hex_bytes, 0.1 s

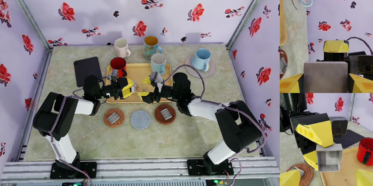R 15 766 477, -94 17 30, 30 -1 95, 65. L -37 779 489, 97 2 23, 1 -100 1, 50. Camera 955, 0 86 51, 100 0 0

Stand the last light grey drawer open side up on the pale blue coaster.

8008008008007F98064C88008008008008008007FB
